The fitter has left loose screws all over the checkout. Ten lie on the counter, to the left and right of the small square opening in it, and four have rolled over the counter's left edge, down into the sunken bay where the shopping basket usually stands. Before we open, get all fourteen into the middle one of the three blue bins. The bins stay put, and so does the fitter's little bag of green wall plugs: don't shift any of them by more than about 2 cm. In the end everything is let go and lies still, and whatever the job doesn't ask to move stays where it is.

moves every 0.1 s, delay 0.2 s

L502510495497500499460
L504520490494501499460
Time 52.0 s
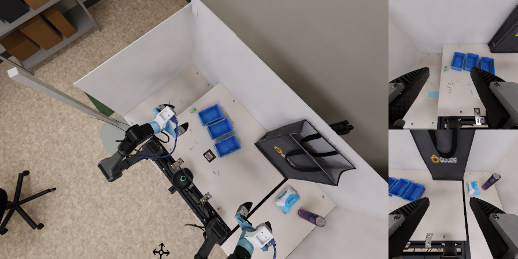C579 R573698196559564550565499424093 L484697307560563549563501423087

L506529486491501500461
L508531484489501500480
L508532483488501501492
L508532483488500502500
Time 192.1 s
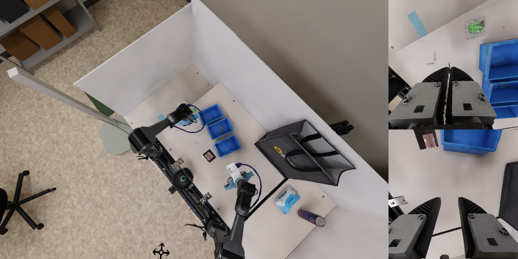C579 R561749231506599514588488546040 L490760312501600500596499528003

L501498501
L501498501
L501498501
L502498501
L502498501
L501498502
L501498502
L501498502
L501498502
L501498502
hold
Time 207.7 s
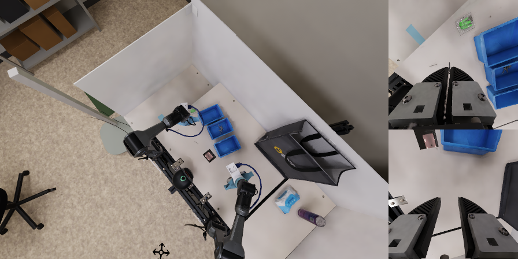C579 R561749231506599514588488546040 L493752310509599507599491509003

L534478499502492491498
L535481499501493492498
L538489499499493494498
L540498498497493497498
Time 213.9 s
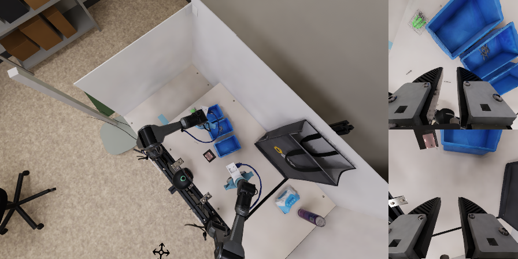C579 R561749231506599514588488546040 L511757306508600505595494471029

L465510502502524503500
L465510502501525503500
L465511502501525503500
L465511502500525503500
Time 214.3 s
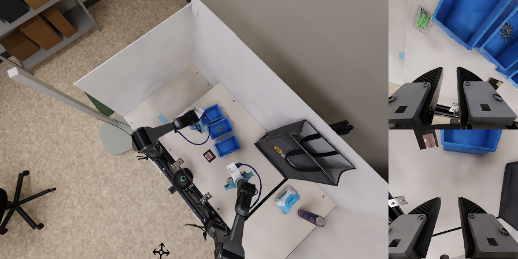C579 R561749231506599514588488546040 L498761305504600503584498446029

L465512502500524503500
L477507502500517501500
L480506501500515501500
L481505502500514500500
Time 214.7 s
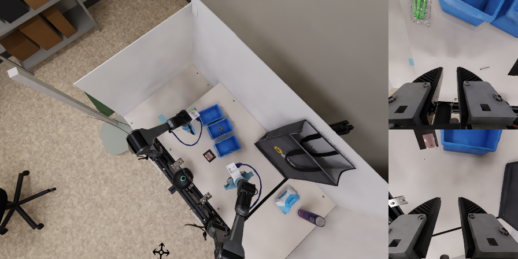C579 R561749231506599514588488546040 L487766305500600500567500426029

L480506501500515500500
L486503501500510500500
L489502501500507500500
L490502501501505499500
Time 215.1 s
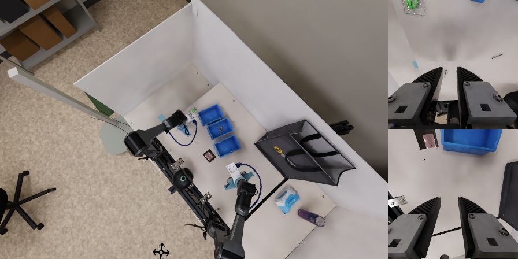C579 R561749231506599514588488546040 L480768305498600499556500417029

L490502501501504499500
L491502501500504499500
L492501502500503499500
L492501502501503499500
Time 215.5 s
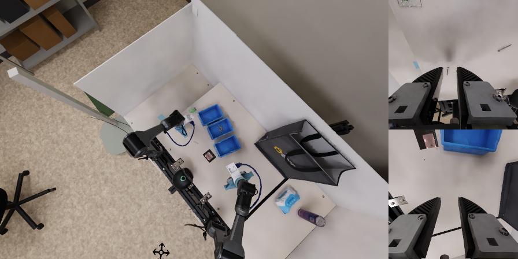C579 R561749231506599514588488546040 L477770305498600498552500415029

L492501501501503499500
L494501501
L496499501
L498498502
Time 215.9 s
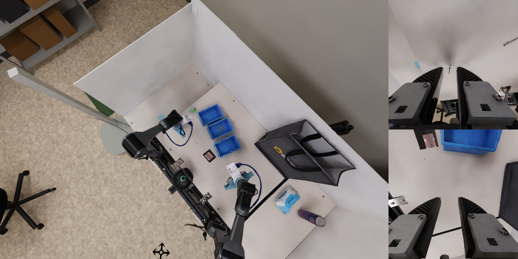C579 R561749231506599514588488546040 L474771305498600498550500413029

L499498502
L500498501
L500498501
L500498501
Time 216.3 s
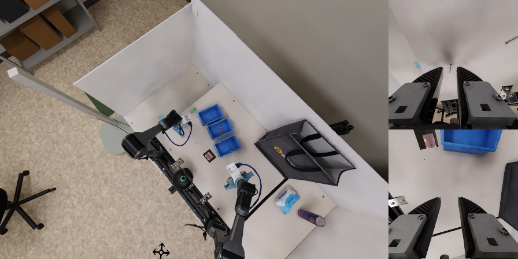C579 R561749231506599514588488546040 L474771305498600499549500413029

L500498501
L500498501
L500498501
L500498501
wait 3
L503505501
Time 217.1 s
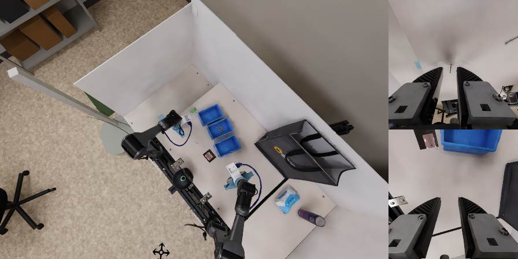C579 R561749231506599514588488546040 L474771305499600499549500413029

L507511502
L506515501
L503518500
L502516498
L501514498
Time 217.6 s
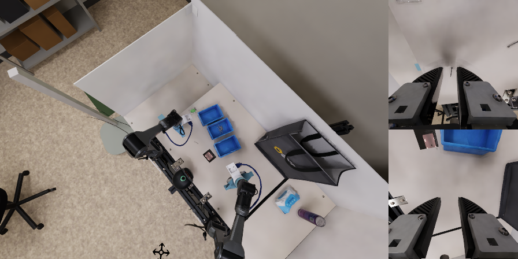C579 R561749231506599514588488546040 L475774306500600500549500413029

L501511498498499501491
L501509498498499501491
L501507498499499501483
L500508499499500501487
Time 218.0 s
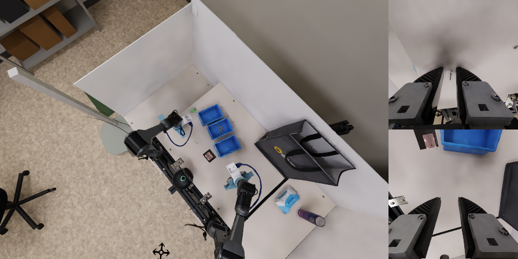C579 R561749231506599514588488546040 L476776306500600499550499413022

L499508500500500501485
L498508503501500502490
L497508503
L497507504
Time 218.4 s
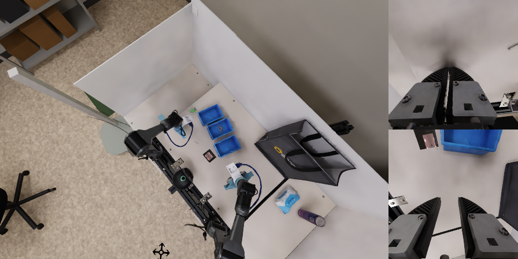C579 R561749231506599514588488546040 L477776304501600498550498413004

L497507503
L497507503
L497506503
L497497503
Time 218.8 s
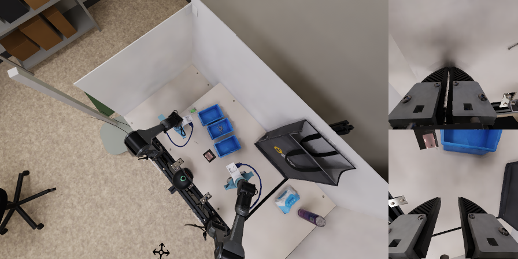C579 R561749231506599514588488546040 L477776304501600498550498413004

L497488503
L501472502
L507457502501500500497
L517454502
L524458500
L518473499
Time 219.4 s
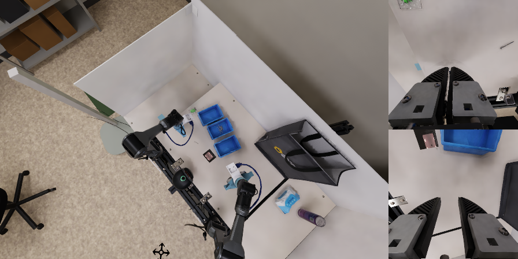C579 R561749231506599514588488546040 L479766306500600500549500413004

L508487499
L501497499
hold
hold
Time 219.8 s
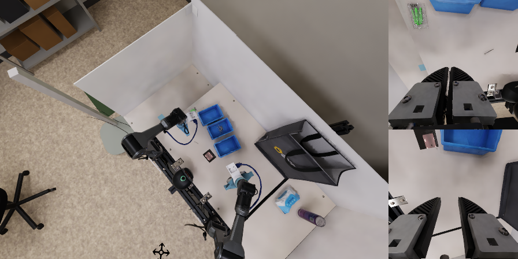C579 R561749231506599514588488546040 L483759306501600500549500413004

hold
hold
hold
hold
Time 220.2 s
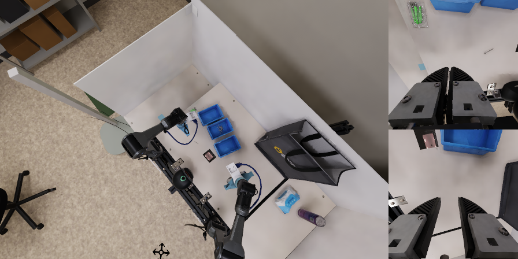C579 R561749231506599514588488546040 L483759306500600500550500413004

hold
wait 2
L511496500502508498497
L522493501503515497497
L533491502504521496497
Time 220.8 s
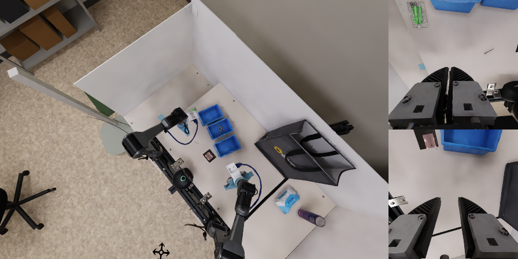C579 R561749231506599514588488546040 L484759306500600500549500413004

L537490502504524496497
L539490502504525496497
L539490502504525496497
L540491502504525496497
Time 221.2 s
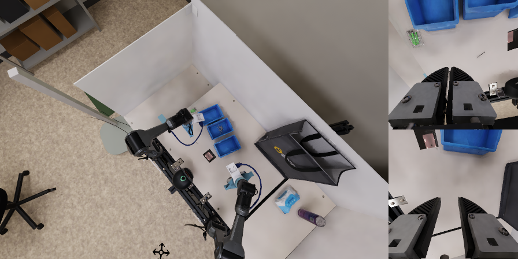C579 R561749231506599514588488546040 L497755306505600503523502403004

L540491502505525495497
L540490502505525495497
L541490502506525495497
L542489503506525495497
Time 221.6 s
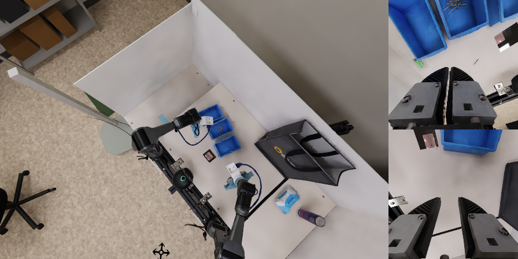C579 R561749231506599514588488546040 L508753306509599505499505400004

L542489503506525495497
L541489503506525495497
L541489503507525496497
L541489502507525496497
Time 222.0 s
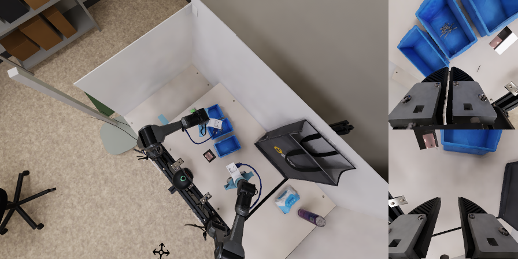C579 R561749231506599514588488546040 L523750307516598507470512405004

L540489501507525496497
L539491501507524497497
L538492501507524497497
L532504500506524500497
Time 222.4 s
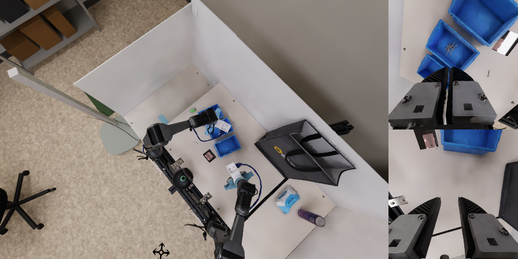C579 R561749231506599514588488546040 L535747308522597509449519416004

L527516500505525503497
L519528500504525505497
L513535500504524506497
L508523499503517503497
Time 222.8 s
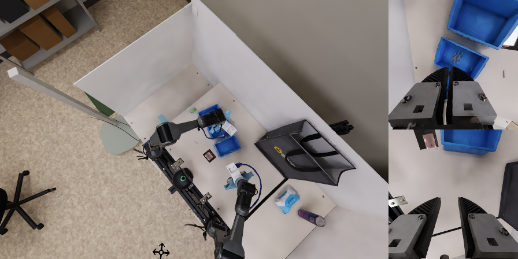C579 R561749231506599514588488546040 L544752308521597508428521434004

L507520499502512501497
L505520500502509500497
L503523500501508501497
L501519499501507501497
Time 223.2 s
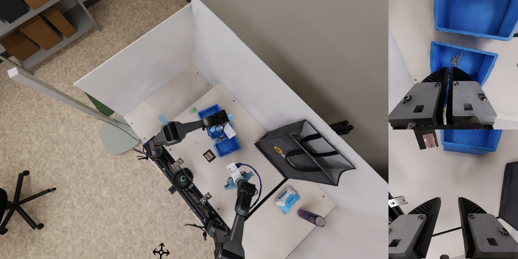C579 R561749231506599514588488546040 L546760309519598507418519446004

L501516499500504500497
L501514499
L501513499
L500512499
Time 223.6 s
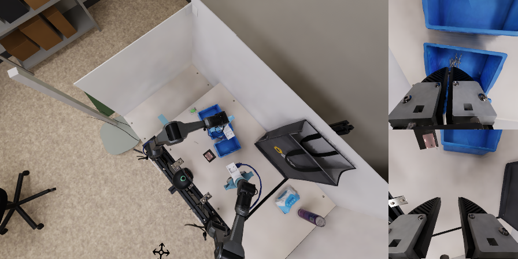C579 R561749231506599514588488546040 L547765309518598506415519450004

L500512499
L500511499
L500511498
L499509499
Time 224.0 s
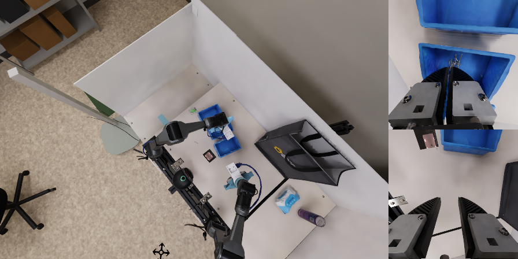C579 R561749231506599514588488546040 L547769309518598506415519450004

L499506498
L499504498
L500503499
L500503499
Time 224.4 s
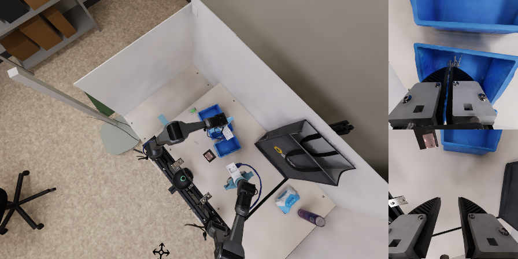C579 R561749231506599514588488546040 L547770309518598506415519451004

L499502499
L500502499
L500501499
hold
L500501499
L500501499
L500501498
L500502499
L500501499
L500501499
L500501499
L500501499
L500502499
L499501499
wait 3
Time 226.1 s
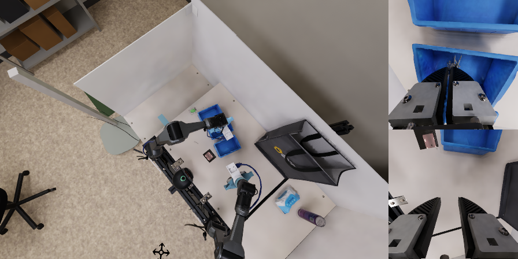C579 R561749231506599514588488546040 L547771308518598506415519451004

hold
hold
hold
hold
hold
